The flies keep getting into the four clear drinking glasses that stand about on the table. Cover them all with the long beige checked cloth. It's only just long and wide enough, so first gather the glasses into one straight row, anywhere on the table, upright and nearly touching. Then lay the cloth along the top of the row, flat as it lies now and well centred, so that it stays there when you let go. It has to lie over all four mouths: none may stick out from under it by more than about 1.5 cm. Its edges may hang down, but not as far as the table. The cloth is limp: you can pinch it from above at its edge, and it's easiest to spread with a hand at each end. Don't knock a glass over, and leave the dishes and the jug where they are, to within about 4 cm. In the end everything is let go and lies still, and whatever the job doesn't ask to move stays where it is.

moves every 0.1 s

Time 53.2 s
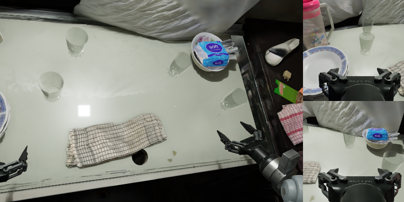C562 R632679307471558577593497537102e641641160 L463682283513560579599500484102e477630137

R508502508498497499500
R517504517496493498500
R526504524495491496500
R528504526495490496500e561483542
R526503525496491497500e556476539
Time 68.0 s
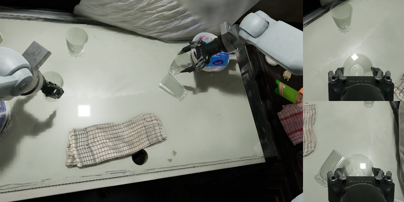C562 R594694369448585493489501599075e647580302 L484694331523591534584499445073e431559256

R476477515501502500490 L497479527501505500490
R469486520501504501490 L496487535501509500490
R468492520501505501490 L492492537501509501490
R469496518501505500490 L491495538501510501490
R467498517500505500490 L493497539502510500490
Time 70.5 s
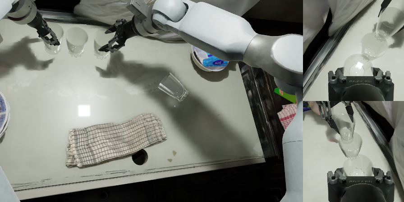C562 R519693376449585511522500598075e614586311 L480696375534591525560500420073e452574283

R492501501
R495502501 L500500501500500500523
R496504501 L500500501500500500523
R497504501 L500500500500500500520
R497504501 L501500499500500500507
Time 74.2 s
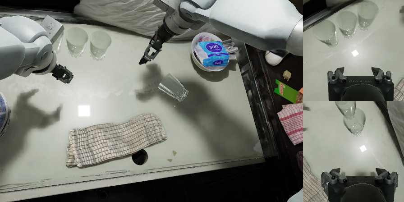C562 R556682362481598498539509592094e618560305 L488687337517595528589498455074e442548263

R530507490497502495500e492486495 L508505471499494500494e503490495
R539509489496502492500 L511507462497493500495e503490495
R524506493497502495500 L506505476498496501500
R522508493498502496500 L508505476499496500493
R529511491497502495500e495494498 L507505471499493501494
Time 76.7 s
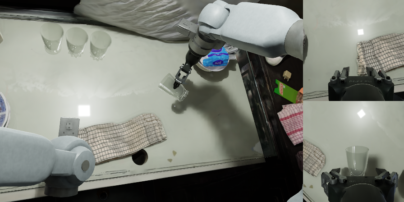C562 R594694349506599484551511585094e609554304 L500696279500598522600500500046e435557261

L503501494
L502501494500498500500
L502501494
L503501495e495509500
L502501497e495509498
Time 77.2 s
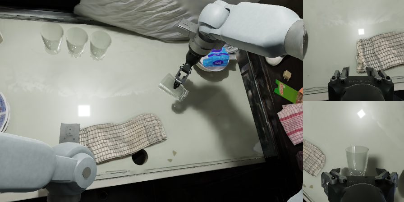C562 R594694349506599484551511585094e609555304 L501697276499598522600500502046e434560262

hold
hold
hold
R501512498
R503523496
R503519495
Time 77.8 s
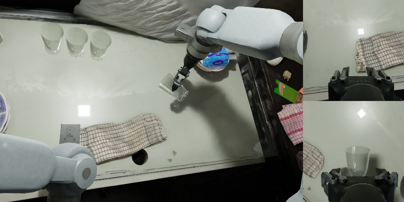C562 R594698348506599484551511586094e609557305 L501697276500598522600500502046e434561261

R503517497
R502517499
R503519496
R502512499
R501510500
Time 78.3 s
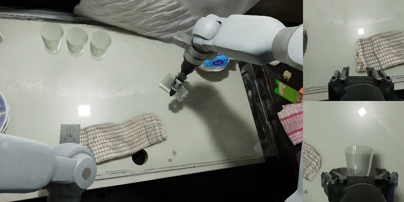C562 R595706347506598484551511585094e609562307 L501697276500598522600500502046e434561261

R501509501
R501509499
R501508500
R501507500
R500507500
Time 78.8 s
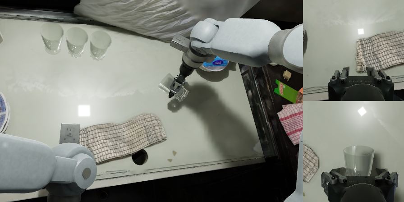C562 R595710346506598484551511585094e609564307 L501697276500598522600500502046e434561261

R500507500
R500505501
R500503501500499500460
R500501501500499500460
R500501500500500500460
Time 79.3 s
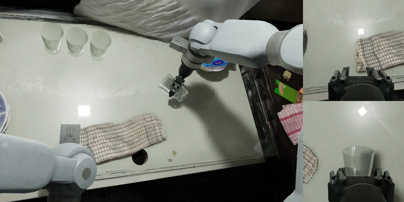C562 R595711346506598484550511586066e609565308 L501697276500598522600500502046e434561261

R500501501500500500460
R500501501500500500460
R500501500500500500460
R500501500500500500460
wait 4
R498489501501500501490
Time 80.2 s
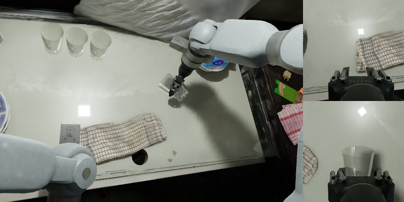C562 R595711346506598484550511586065e609566308 L501697276500598522600500502046e434561261

R495478502502500503490
R487474509506501509490
R482478513509501514490
R481481511509501516490
R479482511509501516490e539489491
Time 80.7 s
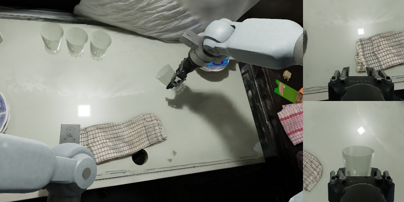C562 R589702350490599495549510587065e619557304 L501697276500598522600500502046e434561261

R477484512509501516490e540495491
R476486512509501517490
R476488512510501517490
R477490513510501516490
R476493512509501516490
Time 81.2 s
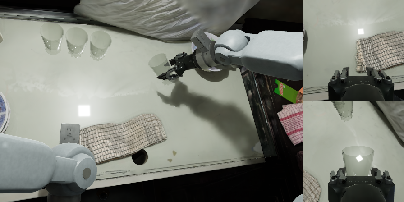C562 R577697358462591513547507588065e635557300 L501697276500598522600500502046e434561261

R476497513509501516490
R476499513509501516490
R475500513509501516490
R475501514509501516490e517531502
R476501515509501516490e515534503
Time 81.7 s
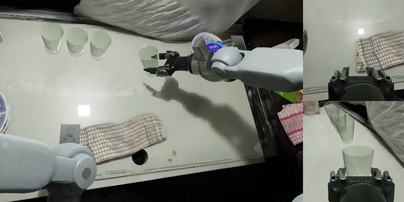C562 R562697365436571530546504589065e644571301 L501697276500598522600500502046e434561261

R477500516509502516490
R477500517509502516490
R477500516509501516490
R479501516509501514490
R487501511506501509490
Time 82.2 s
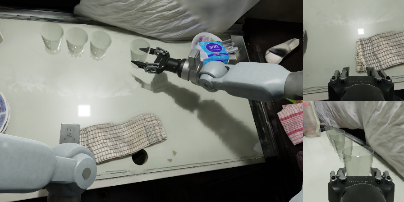C562 R551698372421546540547502588065e645589304 L501697276500598522600500502046e434561261

R487499509505501508490
R487497511506501508490
R487499509505500507490
R490498508504500506490
R493497507503500505490e501515498
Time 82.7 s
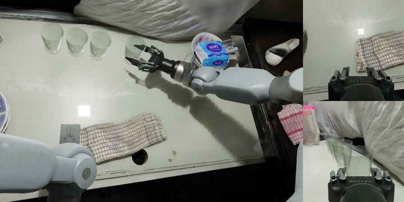C562 R546698375417533544547501588065e643599304 L501697276500598522600500502046e434561261

R494497505502500504490e502514498
R495496506502501504490
R495496507503501504490
R494497506503500504490
R492497505503500504490
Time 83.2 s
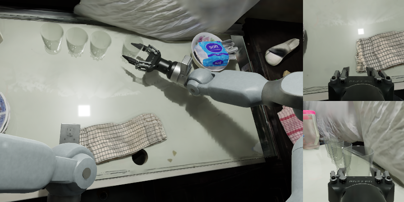C562 R543699377415526546547501588065e642605304 L501697276500598522600500502046e434561261

R495496504502500503490
R497496503
R499495503
R499495503
R498495502
R499495502
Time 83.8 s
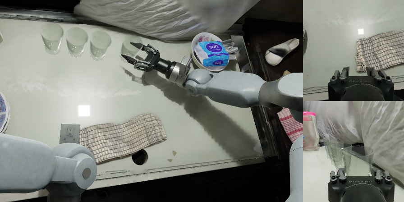C562 R542699378415525546547501588065e642606304 L501697276500598522600500502046e434561261

R499496502
R499497502
hold
hold
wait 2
R492502500
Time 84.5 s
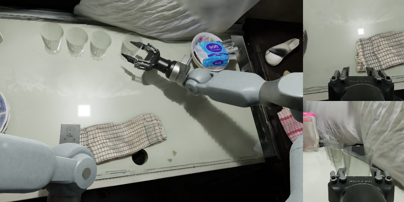C562 R542698378414524546547500588065e641606304 L501697276500598522600500502046e434561261

R487505499
R487506498
R492507499
R494507501
R494507500
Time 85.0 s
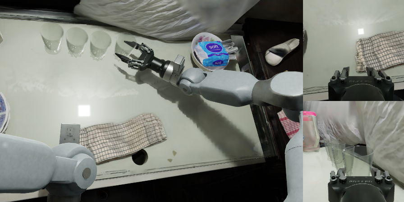C562 R536699378414524546547500588065e637608305 L501697276500598522600500502046e434561261

R495506499
R497505500
R498506500
R499508500
R500507499
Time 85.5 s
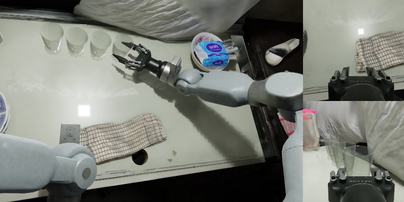C562 R535702378414524546547500588065e636610305 L501697276500598522600500502046e434561261

R500505499
R500504500
R500503499500500500531
R501502499500500500531
R501502499500500499527
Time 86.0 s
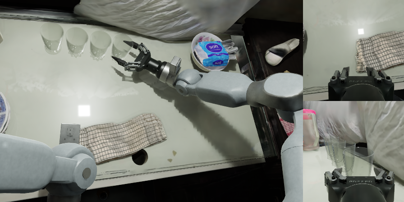C562 R534702379414523546547500588088e635611305 L501697276500598522600500502046e434561261

R501504499499500499510
R501504498
R501503498
R501503498
R501503499
R501502499
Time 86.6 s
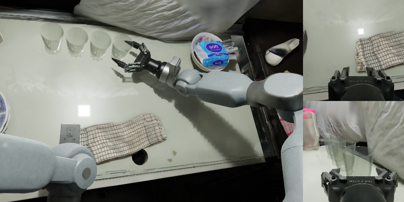C562 R535702378414524546547500588094e636611305 L501697276500598522600500502046e434561261

hold
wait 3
R513495494
R526490488
R520492492
R518492489
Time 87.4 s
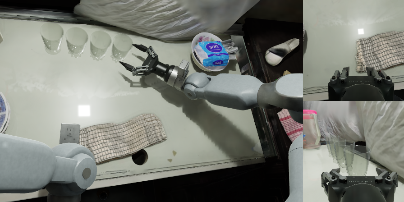C562 R542700374415524546547500588094e642607303 L501697276500598522600500502046e434561261

R521489483
R531489482e535488486
R519492488e527496488
R515494485495505497494
R516495475491509493494
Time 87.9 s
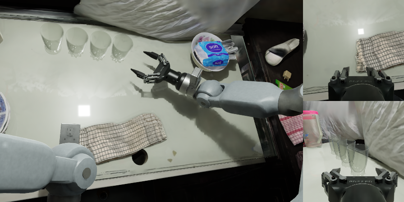C562 R552698367417528548550501587093e653601299 L501697276500598522600500502046e434561261

R512494476493506495500
R509496473493505495493
R514499471491508493494e522481486
R510497472492506495495e519485487
R510496473493506495492
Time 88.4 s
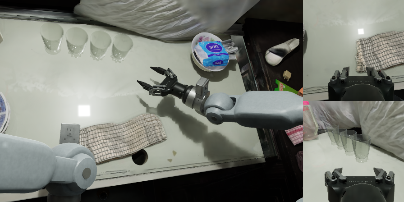C562 R559697354428545553561507579083e663590293 L501697276500598522600500502046e434561261

R514497471491508493493
R510497473492507495495
R509496473493506495492
R514499470491508492493
R511498474492507494495
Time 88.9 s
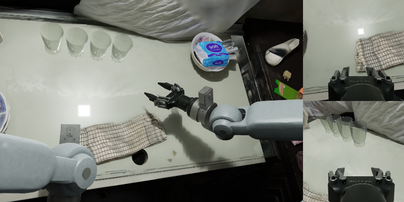C562 R567698339444563554574509566071e668582288 L501697276500598522600500502046e434561261

R509496473493506495493
R515499471491508493494
R510498474493506495495e509496491
R509497474493506495492e508498492
R514498471491508493493
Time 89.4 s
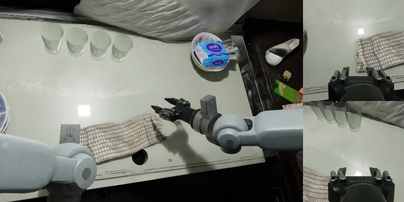C562 R575698325460577550584509554061e671578284 L501697276500598522600500502046e434561261

R508496475493506495495
R508496476493506495493
R514498471491508492494
R509497476494506494495
R506497479495505496492e500501500
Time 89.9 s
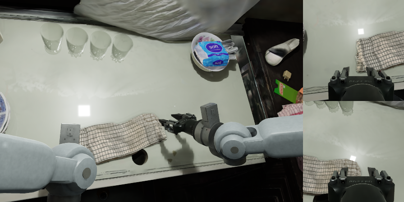C562 R581698312475587543591505542052e671576283 L501697276500598522600500502046e434561261

R508499479494506495493e500501500
R507498480494505496495
R505498484495503497500
R503499491497502498500
R502499494498502498500
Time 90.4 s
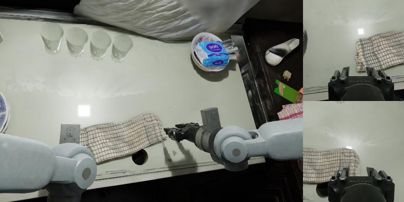C562 R585698304483591537594503535047e671576283 L501697276500598522600500502046e434561261

R502499493498502498500
R501499493498501498500
R501499494499501499500
R501499495499501499500
R502499494498502499500
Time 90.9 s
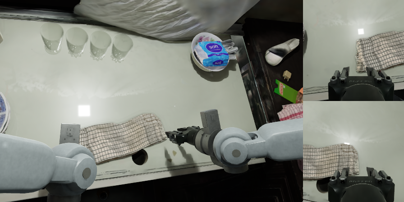C562 R587698301488593534595501531047e670576284 L501697276500598522600500502046e434561261

R502499495498502499500
R501499496
hold
hold
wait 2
R495510510505500501495 L501512508501500500495
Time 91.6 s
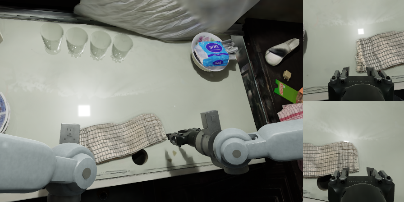C562 R587697299489594533595501530047e670576284 L501697276500598522600500502046e434561261

R491520518510500503495 L502522515502499500495
R496519508506500501500 L501518513
R499518504503500500500 L501515510502500500500
R496517508505500502500 L501516510
R498518507504500502500 L500516508501500501500
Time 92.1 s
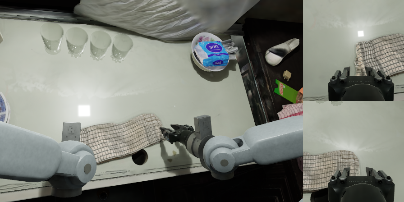C562 R584705307485588546595500530042e665584291 L502706281500597524600500502042e437567269

R499516503503500501500 L501512508
R499509502 L501506504e499509502
R500509499 L500506503e497509500
R500508500 L500507501
R500508500e491500507 L500507501
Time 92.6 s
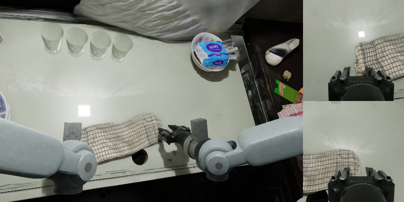C562 R583710308485586548596501530042e663588293 L502711282499597525600501503042e438572272

R500508500e490498507 L501506502
R500508501 L501506502
R500507501 L501506502
R500507499 L501505502
R499505499 L501503502
